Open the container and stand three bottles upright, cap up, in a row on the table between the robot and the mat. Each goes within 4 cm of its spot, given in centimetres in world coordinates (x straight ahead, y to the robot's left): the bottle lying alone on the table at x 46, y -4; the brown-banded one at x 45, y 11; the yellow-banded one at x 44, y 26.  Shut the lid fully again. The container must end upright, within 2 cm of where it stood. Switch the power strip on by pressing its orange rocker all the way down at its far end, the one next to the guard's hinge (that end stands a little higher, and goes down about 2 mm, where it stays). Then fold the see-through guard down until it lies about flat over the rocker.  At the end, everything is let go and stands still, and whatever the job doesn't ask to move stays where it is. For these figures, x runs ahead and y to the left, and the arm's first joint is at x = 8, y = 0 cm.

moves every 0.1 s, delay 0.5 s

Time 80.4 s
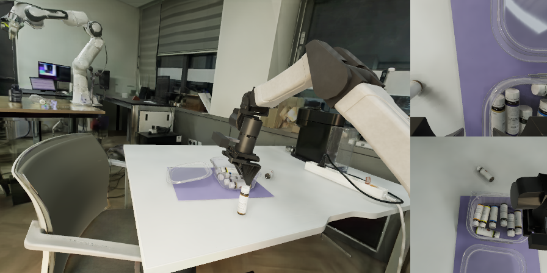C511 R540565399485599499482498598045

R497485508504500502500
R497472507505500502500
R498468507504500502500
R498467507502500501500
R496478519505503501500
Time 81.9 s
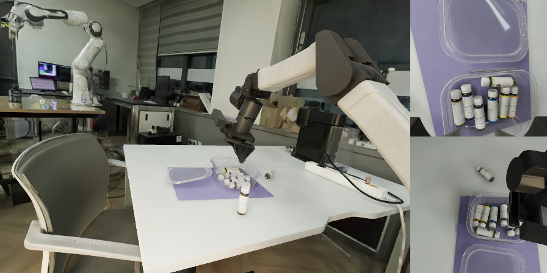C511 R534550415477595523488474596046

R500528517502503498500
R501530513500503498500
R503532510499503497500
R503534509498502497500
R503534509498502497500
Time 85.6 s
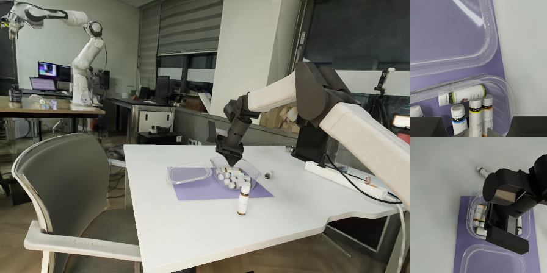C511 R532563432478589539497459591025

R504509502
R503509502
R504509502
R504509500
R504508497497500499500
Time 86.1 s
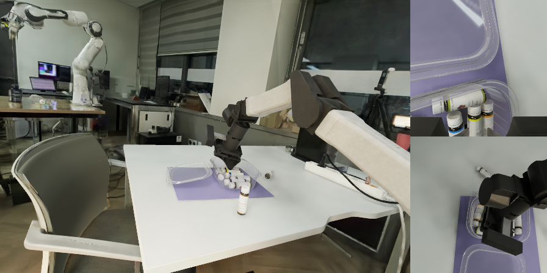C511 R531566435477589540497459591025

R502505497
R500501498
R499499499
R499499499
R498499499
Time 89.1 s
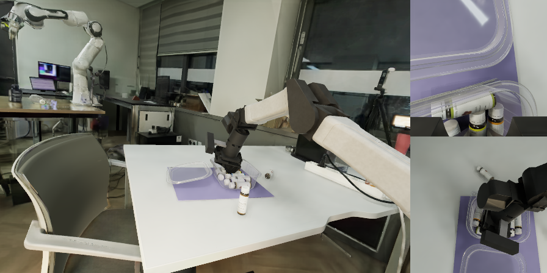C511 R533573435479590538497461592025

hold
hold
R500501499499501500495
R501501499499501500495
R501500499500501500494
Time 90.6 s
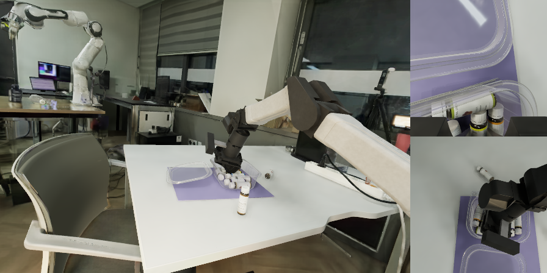C511 R533573435478589539498459591021

R497455507506500502500
R498446505504500502500
R498437504504500502500
R493426494502501502500
R489419484502503502500
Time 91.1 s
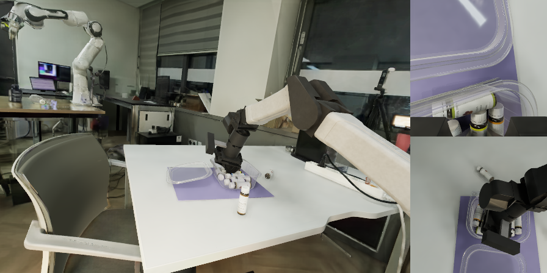C511 R533573435478589539498459591021

R490427488503503503500
R484426482503503503500
R483430476502503503500
R484435467499505502500
R484435462499506502500
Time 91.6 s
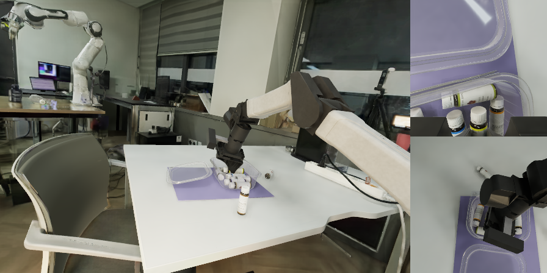C511 R534567431480592534499465594021

R485445459498507502500
R487457457497507502500
R491470463497507501500
R492479464496507500500
R491482464497507501500
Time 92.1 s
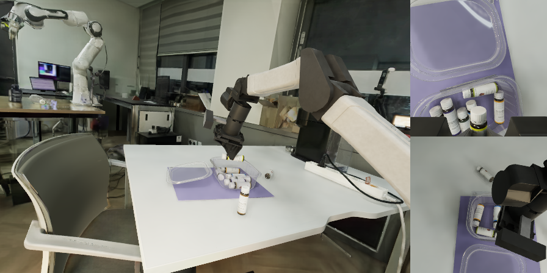C511 R528551420480593530503470595021

R491480467498507501500
R487477466499507502500
R483473468500507503500
R486475471500506503500
R486481470500506503500
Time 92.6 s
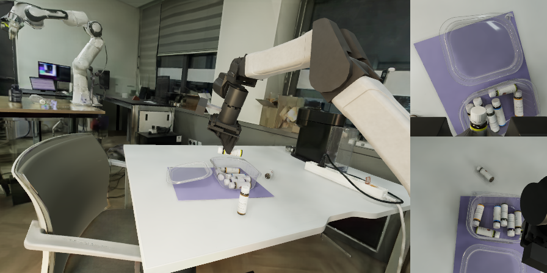C511 R523544404481596522510479597021

R487489468499507503500
R488490474499506504500
R484498481501506504500
R482504486502505505500
R481509487502505506500
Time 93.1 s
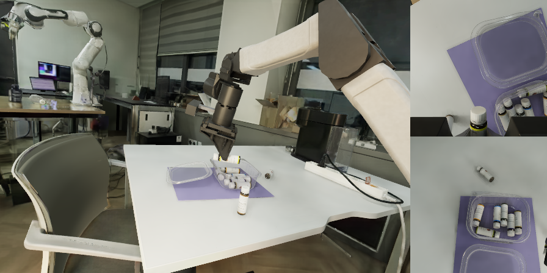C511 R518544388484598514516489598021

R479513488502504506500
R477514490503504507500
R476513493504503508500
R475515494503503508500
R475514497503503509500
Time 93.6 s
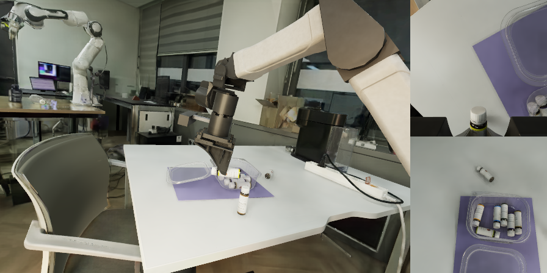C511 R517551374490599505523498597021

R476508502504502509500
R478510503504502508500
R479511504503501508500
R480509505503500507500
R482510506503500507500
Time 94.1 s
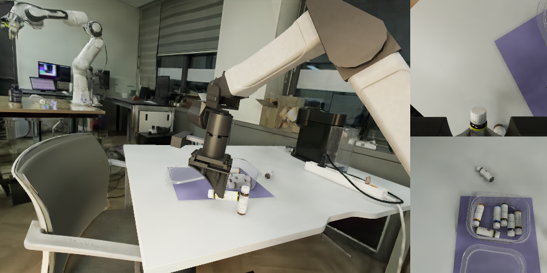C511 R516562365492600501527501596021

R483511507502499506500
R485513506502499505500
R485510506501499505500
R486511505501499505500
R486512505501499505500
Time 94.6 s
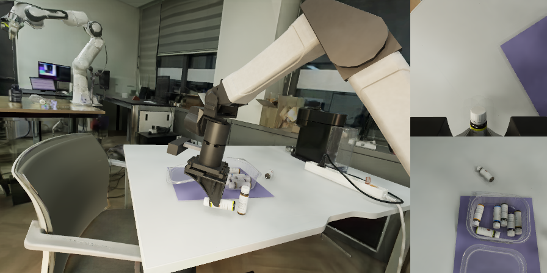C511 R514566363490599502530501595021

R487513505501499504500
R487514505501499504500
R487511505501498504500
R487508504501498504500
R487505505501498504500
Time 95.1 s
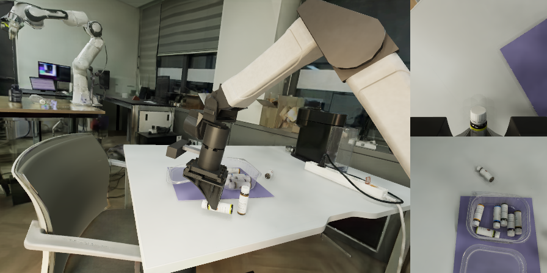C511 R513569364488599504530500595021

R487504505501498504500
R487504504501498504500
R487504504501498504500
R488503504501498504500
R490501504501499503500
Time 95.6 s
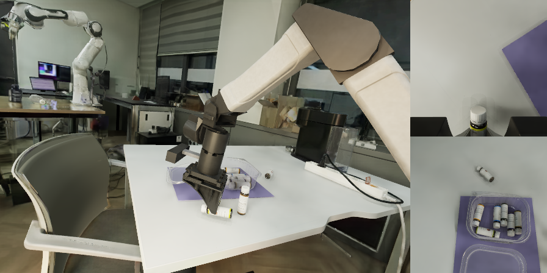C511 R513572364488599503530500595021

R493498505
R495496505
R495496505
R497497504
R498498503
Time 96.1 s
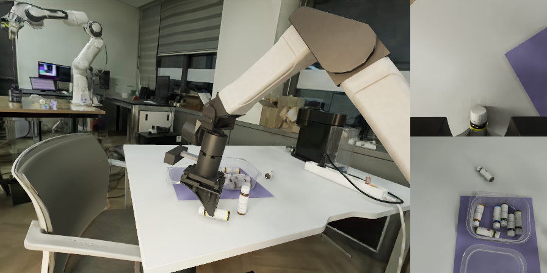C511 R511573363487599503530501595021

hold
hold
hold
hold
hold
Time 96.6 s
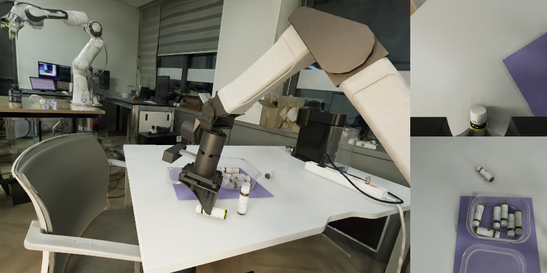C511 R510573365485599504529501596021

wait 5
R502500499500500500524
R502500499500500500524
R502500499500500500516
hold
hold
hold
hold
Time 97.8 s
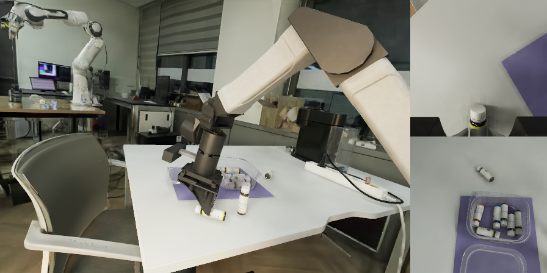C511 R509573365484599504529500596038

R502500499499500496500
R502501499498500493500
R502501499496500487500
R502502499495500481500
R506504496494500477500
R512505492493501474500
R518506490493502472500
R520506490493503472500
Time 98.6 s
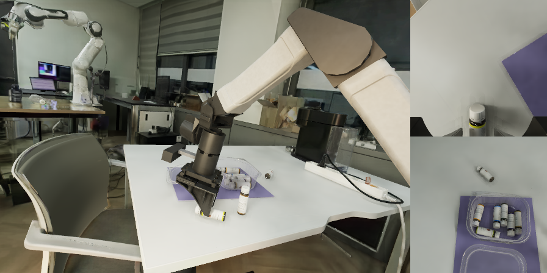C511 R509573365486599503529501596044

R520503490495503477500
R519499491497503483500
R519499491498502488500
R516499493498502491500
R512501496499502493500
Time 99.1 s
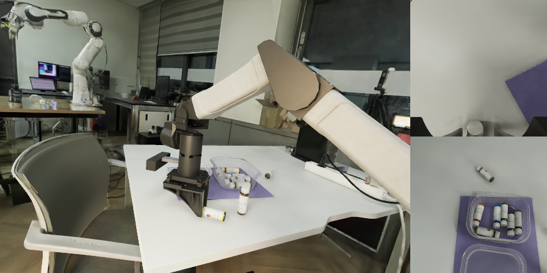C511 R505576367506600497527501596044

R510501497500502494500
R507502498500502495500
R504501500501501497500
hold
hold
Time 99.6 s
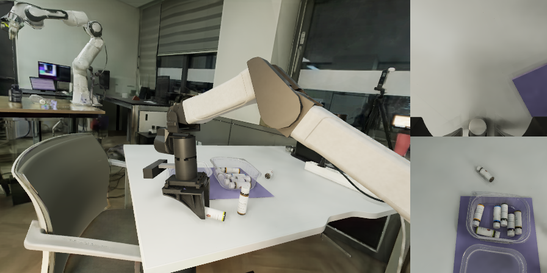C511 R508576365517598493528501596044

R498500501
R498500501
R498500501
R498500501
R498500501
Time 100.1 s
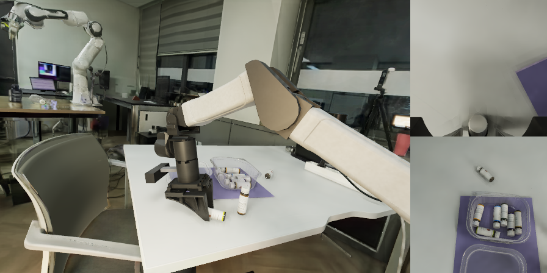C511 R511577364523597493529500596044

R498500501
R498500501
R498500501
R498500501500500501495
R498500500500500501495
R498500500500500501490
R499501500500500500490
R499501500500500500490
R499501500500500500490
R500501499499500500495
R500501499499500500490
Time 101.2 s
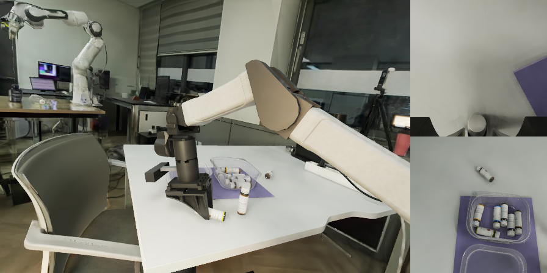C511 R511577365522597494530499596035

R500501499499500500495
R500501499499500500495
R501501499499500500495
R501501498499500500505
R499488500501500503500
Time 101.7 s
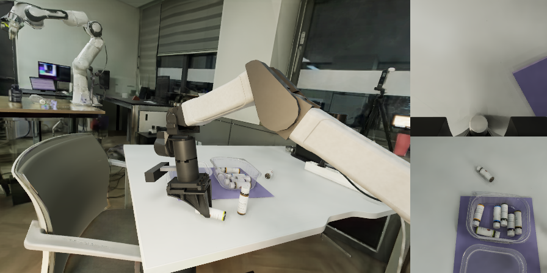C511 R510577365522597494530499596021

R497476502503500506500
R496467502505500510500
R495458502507501515500
R489453504510501522500
R482453507512501528500
R477459509513501531500
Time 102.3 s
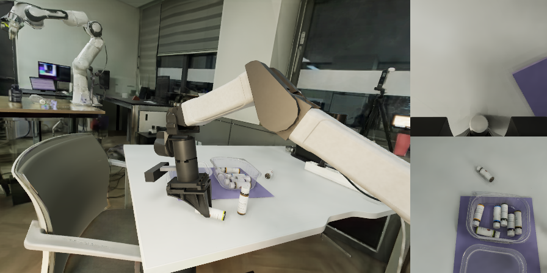C511 R510577365522597494530499596020

R476466510513502532500
R477472511513502532500
R478473510513502532500
R477473511514502533500
R476472512515502534500
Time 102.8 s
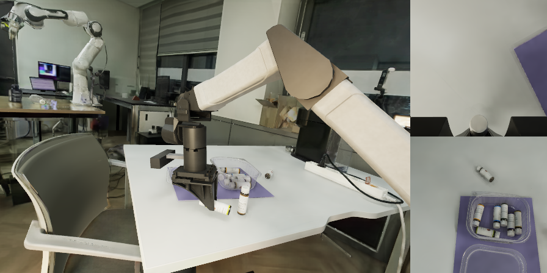C511 R511568361510599498530499595020

R475473512515503534500
R475474513515503535500
R475474513515503535500
R476473512515503535500
R476471513515503535500
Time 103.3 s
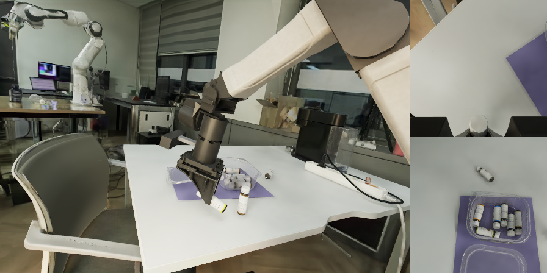C511 R508563360481598508532499595020

R475469513515503535500
R476473512514503534500
R478478510513503533500
R480475510514503534500
R480471510515503535500
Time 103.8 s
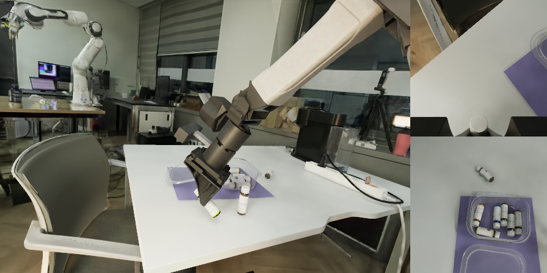C511 R505563359453586519536499593020

R480468511515503535500
R480468511515502534500
R483474509513502530500
R487479507512501527500
R491482506510501522500
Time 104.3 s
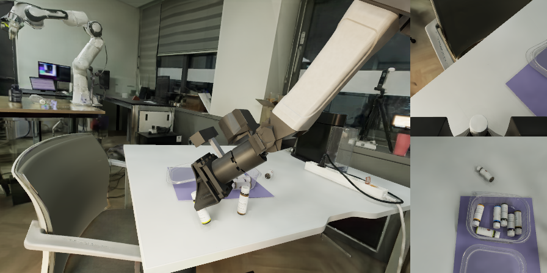C511 R502564358431567529540501592020

R493483506509501518500
R497485504507501513500
R499488503505500510500
R501491501504500508500
R502494501503500506500
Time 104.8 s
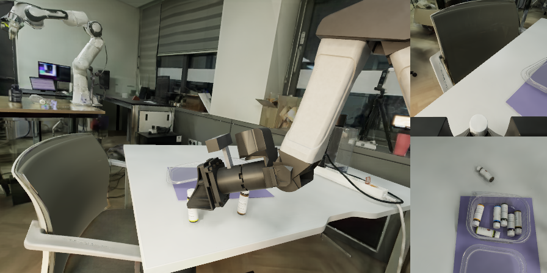C511 R497563359416540537542503591020

R503497500502500505500
R504498499501500504500
R505498499501500503500
R506498499
R506497498
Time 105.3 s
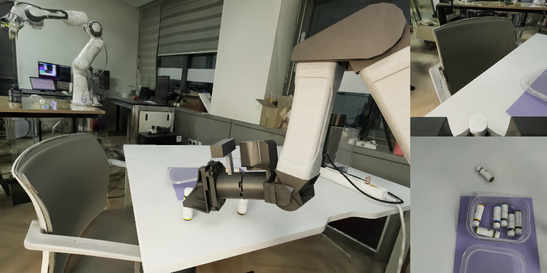C511 R495563361413529540542502591020

R506498498
R506498498
R505498498
R503498499
R501498499
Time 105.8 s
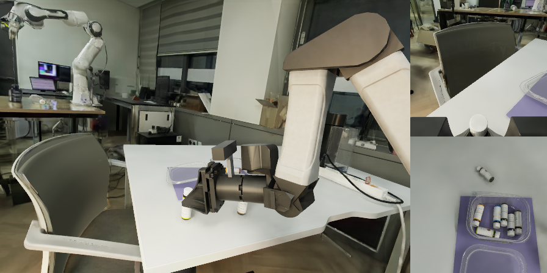C511 R495563361412525540542501591020

R500498499
R500498499
R500498499
R500498500
R500498500
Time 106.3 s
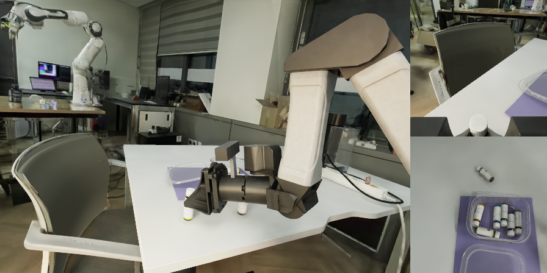C511 R496563361412524540542502591020

R500498500
R500498500
R500498500
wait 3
R499498501
R499498501
R499498501500501500531
R499498501500501500531
R499498501500501501521
hold
hold
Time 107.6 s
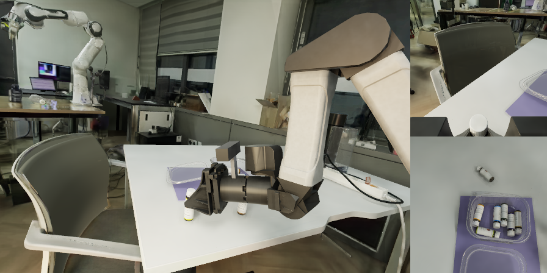C511 R496563360412525540542502591020

hold
hold
hold
R500501502
hold
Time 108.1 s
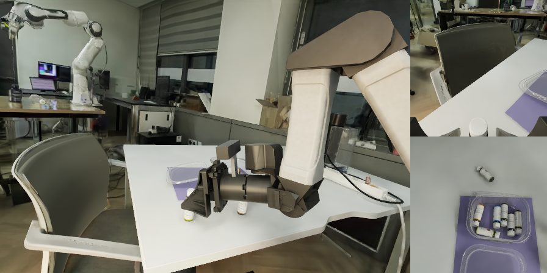C511 R496562360412524540542503591050

R499486502502500501500
R498470503503500502500
R498456503503500501500
R500449502
R503460502502501495500
R507476502500502488500
R509493507500503480500
R509498515503504475500
R508501519505505471500
R509506518506505469500
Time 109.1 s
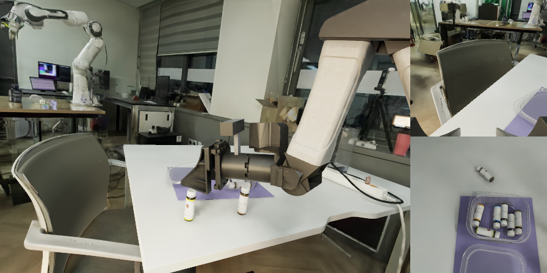C511 R495545362411517542542500591050

R512514516506505467500
R514518516505504465500
R516516518506505466500
R515513520508504467500
R515516519508504467500
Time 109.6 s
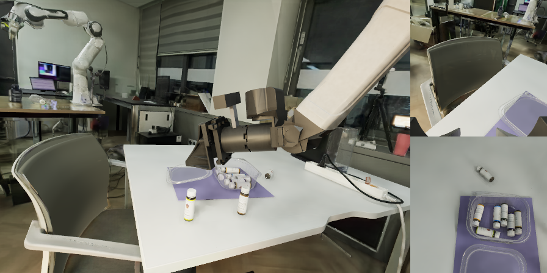C511 R496537367417530547545488588050

R515522518507504465500
R516522518507504465500
R516518518507504466500
R516515519508504466500
R515514520508504467500
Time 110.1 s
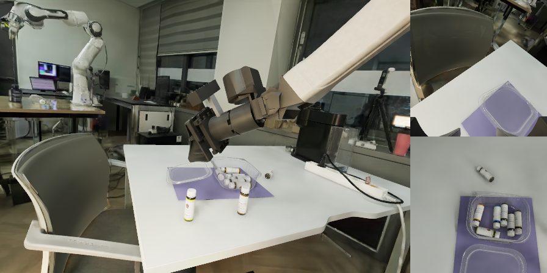C511 R497537374433550555543465583050

R514517520508504467500
R515520519508504467500
R515523519508504467500
R514524519508503468500
R512524518507502471500
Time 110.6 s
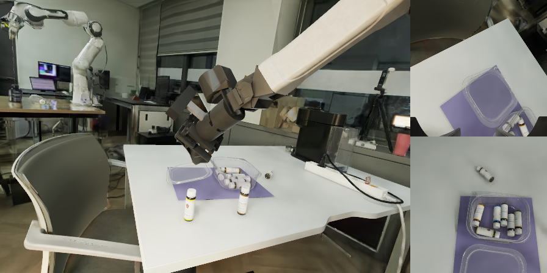C511 R499541382456563564532444577050

R510523517507502475500
R506522514505501481500
R503521511504500486500
R500518509503499490500
R497511507502499494500
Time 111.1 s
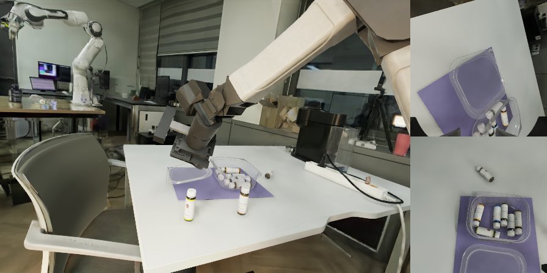C511 R502548389481567572515429569050

R494508508503499497500
R492506509503499498500
R492509510503499498500
R492511509502499498500
R494513509
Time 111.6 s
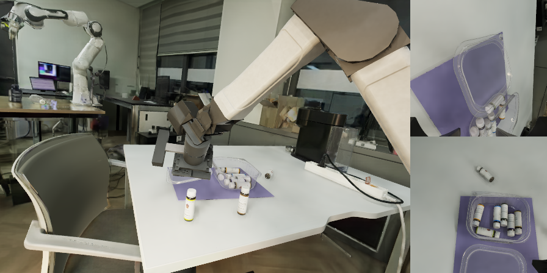C511 R506557393495567574502426567050

R494512508
R494508508
R493505508502498499500
R494503508503498500500
R493503507
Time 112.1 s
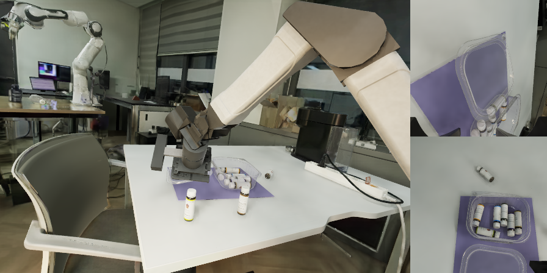C511 R505560394496566575502425566050

R494504506
R495505505
R497505504
R498503503
R498499502
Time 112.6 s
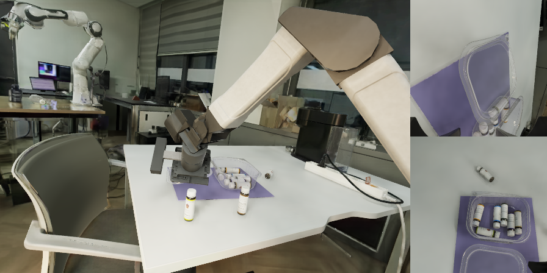C511 R505561394496566575501425566050

R498497502
R498497502
hold
hold
R502501499
